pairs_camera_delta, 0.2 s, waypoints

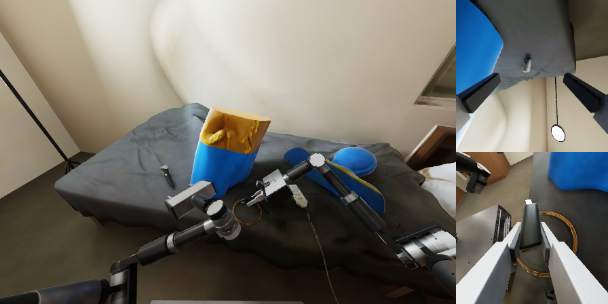R 89 199 622, -77 58 26, 12 -26 96, 19. L -192 161 627, -56 6 82, -75 39 -54, 82. Base. Camera 588, 1 -81 -58

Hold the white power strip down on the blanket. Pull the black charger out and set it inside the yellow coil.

R: position x=-1 y=+3 z=+0 rotation rx=+17.8 ry=-13.8 rz=-6.2 grip=-19 | L: position x=+0 y=+0 z=+0 rotation rx=+0.0 ry=-0.1 rz=+0.0 grip=+1 | base forward=+0 left=+0 turn_left=+0.0
